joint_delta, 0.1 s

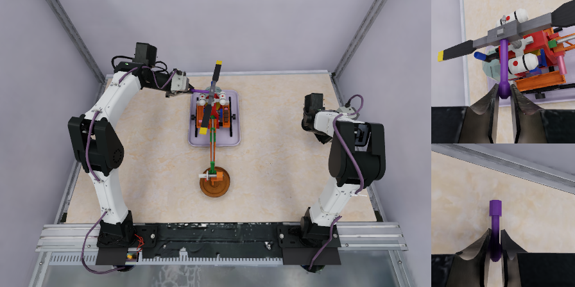R joints -5 106 63 -23 53 56, 360 -454 52, 16 -81 -56, -96 -25 10, 12. L joints -11 119 111 -49 57 87, 474 90 212, 14 -88 -45, -85 13 -51, 14. Camera -114 -18 855, 49 2 -87, 0 -100 -2

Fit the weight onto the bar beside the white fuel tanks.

R521460549437406405488 L500500500500500500486
